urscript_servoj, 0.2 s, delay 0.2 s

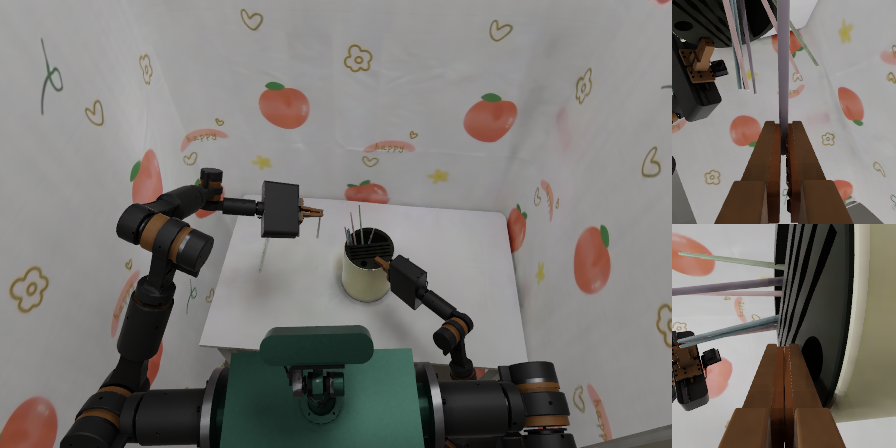R joints 96 -102 62 127 13 -59 -107, 421 -152 206, 74 65 -16, -12 -11 -99, 0. L joints -56 115 -98 92 -104 67 -36, 500 12 335, 11 -94 -32, 95 1 30, 2. Camera -144 -33 1207, 57 0 -82, -2 -100 -2
servoj([1.6692, -1.7766, 1.0900, 2.2091, 0.2303, -1.0308, -1.8639]) # right
rq_move(255) # right
servoj([-0.9736, 2.0004, -1.7170, 1.5988, -1.8160, 1.1618, -0.6322]) # left
rq_move(248) # left

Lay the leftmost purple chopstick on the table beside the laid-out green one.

servoj([-0.8712, 2.0561, -1.6917, 1.6046, -1.5728, 0.9194, -0.2206]) # left
rq_move(255) # left
